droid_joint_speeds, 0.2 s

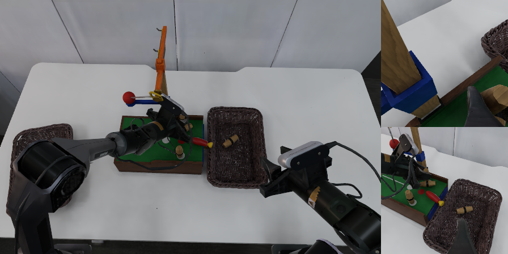R joints 38 34 -33 -24 36 24, 211 -212 319, 77 35 -53, 41 -91 -1, 49. L joints -34 117 -61 14 -15 -10, 419 7 132, 63 -49 -61, -62 -79 -1, 24. Camera -20 -15 884, 48 -1 -88, -1 -100 1

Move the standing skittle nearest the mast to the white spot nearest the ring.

[0.00, 0.00, 0.00, 0.00, 0.00, 0.00, 0.50, -0.26, -0.12, -0.18, 0.10, -0.19, 0.07, 1.00]
